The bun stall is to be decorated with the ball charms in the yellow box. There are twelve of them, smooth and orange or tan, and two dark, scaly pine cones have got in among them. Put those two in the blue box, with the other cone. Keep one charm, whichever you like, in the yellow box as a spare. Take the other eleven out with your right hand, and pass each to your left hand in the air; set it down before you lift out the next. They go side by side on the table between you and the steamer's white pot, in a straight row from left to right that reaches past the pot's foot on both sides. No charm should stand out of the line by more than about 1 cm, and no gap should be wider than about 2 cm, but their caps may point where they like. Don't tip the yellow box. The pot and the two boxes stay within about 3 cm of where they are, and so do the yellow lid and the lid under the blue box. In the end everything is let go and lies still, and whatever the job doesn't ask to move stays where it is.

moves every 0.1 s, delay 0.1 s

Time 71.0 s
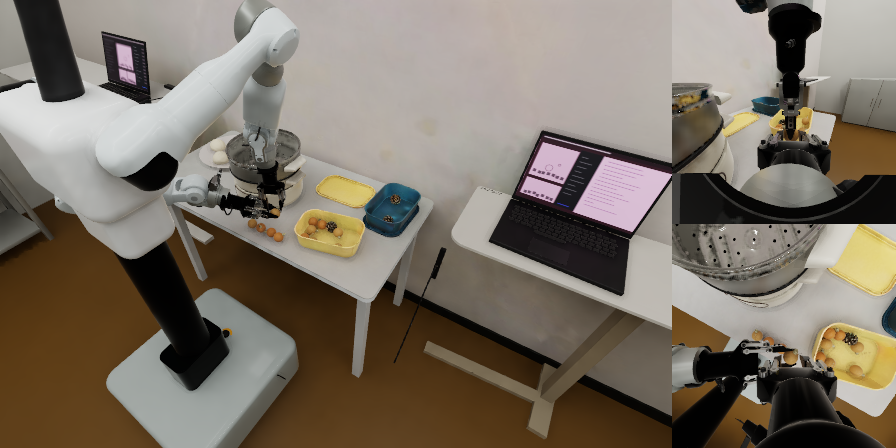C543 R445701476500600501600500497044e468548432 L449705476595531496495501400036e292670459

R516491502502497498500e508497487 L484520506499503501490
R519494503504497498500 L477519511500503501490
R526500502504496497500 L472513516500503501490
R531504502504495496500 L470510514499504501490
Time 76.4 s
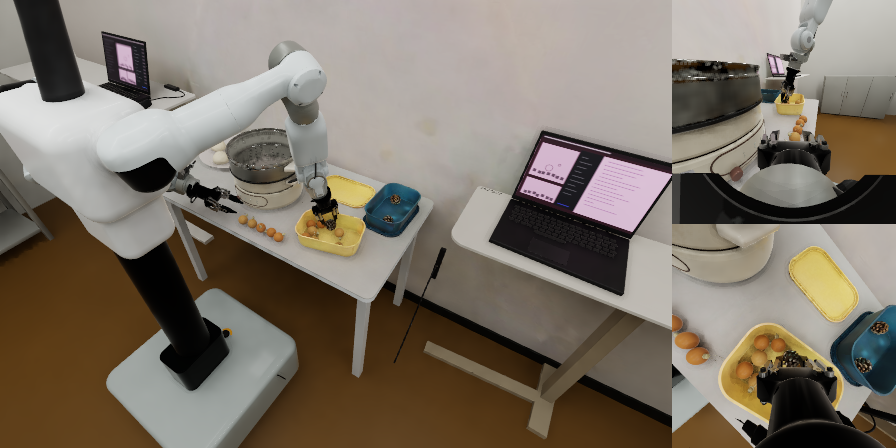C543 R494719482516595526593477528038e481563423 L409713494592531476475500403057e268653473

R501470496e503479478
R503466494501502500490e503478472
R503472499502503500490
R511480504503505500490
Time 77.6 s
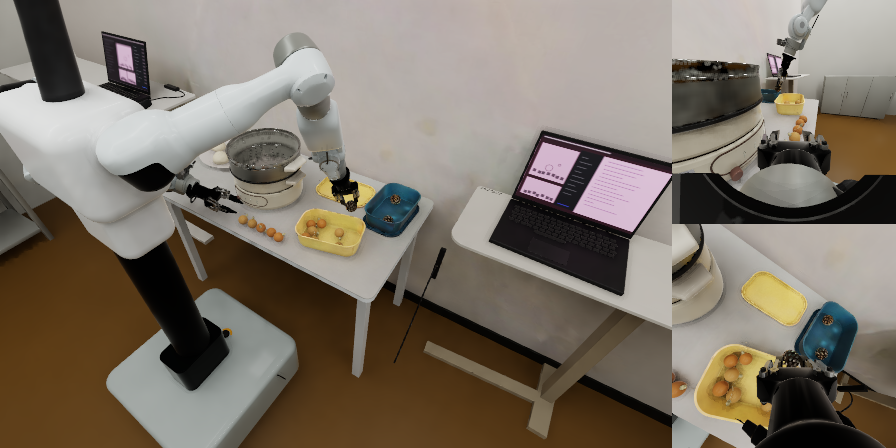C543 R518703489525591533597475493038e486561410 L409713494592531476475500403057e268653473

R535500513506512500490
R535499513506512499490
R535500512505512499490
R534500513505512500490e506520499
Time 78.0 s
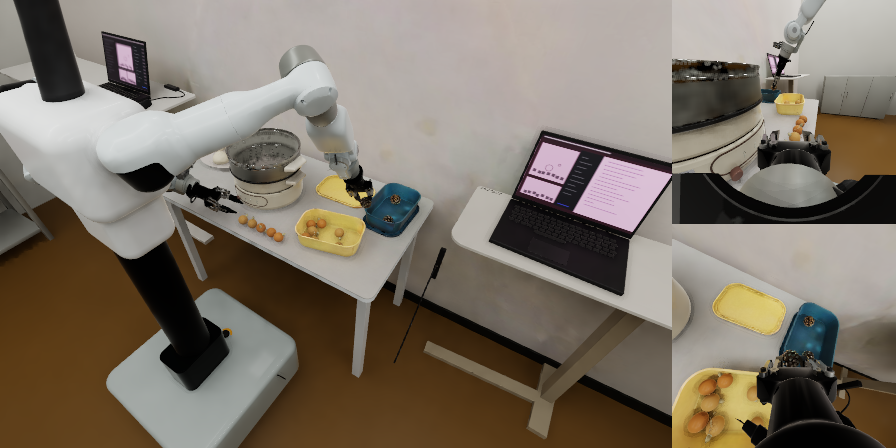C543 R531703494532588536594476475038e488567411 L409713494592531476475500403057e268653473

R534499513506512500490e506521499
R534500512506512500490
R535500511505512499490
R534500513505512499490
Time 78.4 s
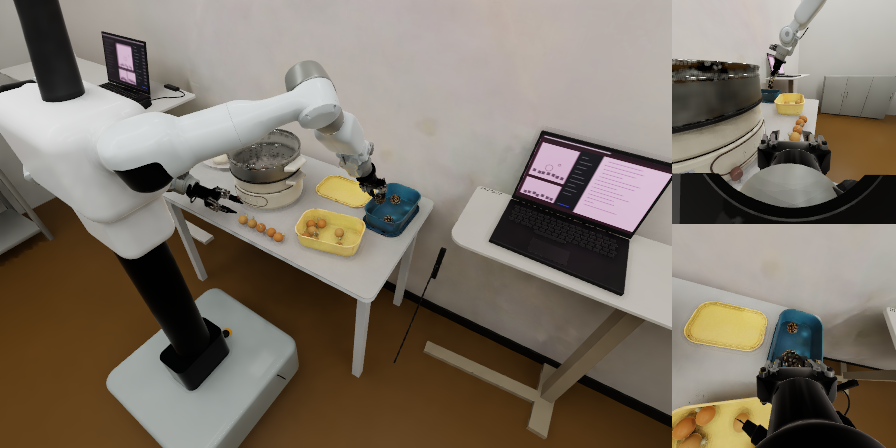C543 R545702500538585536588479457038e489574412 L409713494592531476475500403057e268653473

R532501514506511500490
R528508512504509500490e500525508
R523514510503507499490e499528510
R513525507502504500490
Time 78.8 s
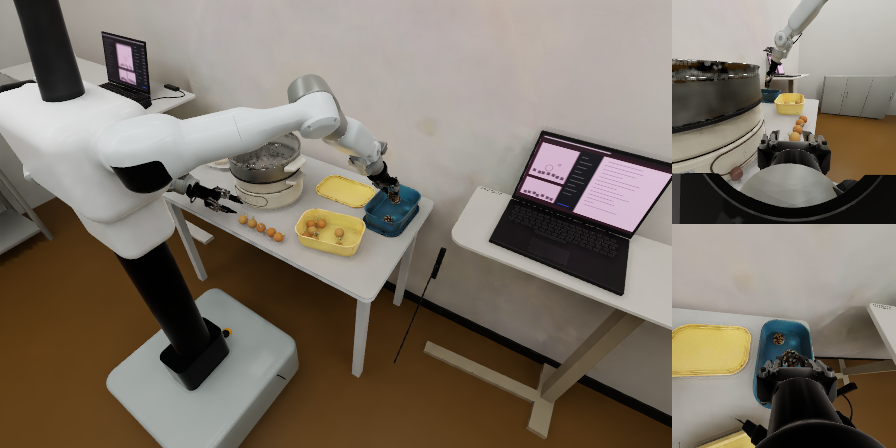C543 R557705505543582536581482445038e488582416 L409713494592531476475500403057e268653473

R507530504
R503522502
R501518502
R502516503
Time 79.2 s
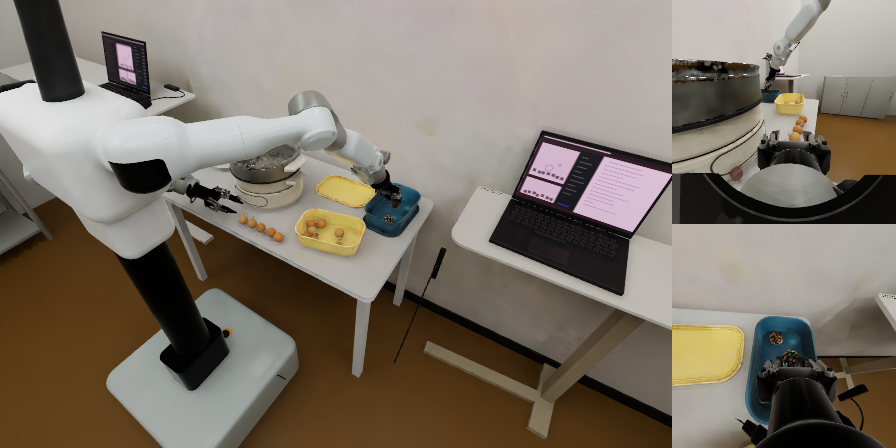C543 R559713506544582536581482443038e487591420 L409713494592531476475500403057e268653473

R501518502
R501515502
R500509502
R500507502
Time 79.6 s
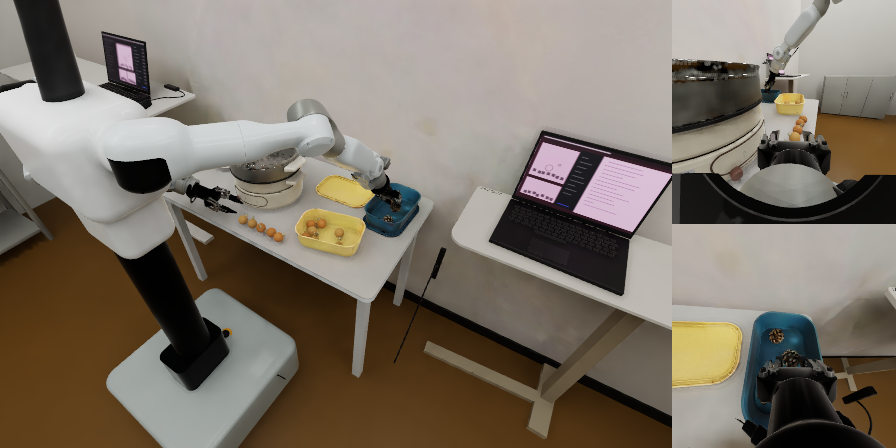C543 R559719506544582536581482444038e486596422 L409713494592531476475500403057e268653473

R500506502
R500507502e499510499
R500508502e499510499
R501508500
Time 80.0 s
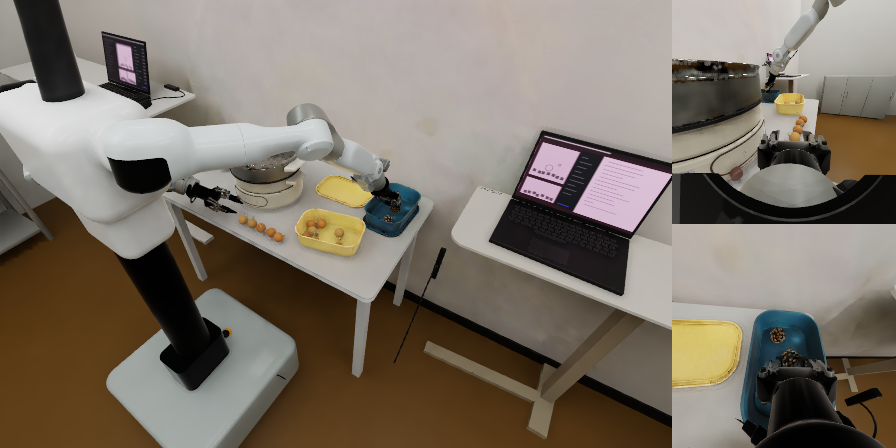C543 R559722507544582537581482444038e485599423 L409713494592531476475500403057e268653473

R502507499
R500503501
hold
hold
